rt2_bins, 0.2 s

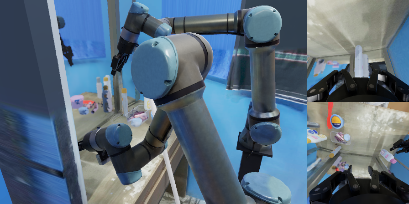R 668 -86 346, 42 5 -91, -12 99 0, 60. L 672 219 120, 83 -24 -50, 28 96 0, 67. Camera 92 791 645, 36 -84 -41, -92 -40 0

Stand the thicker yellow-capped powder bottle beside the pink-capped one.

0 128 128 129 128 129 128 80 128 128 128 128 128 128 59
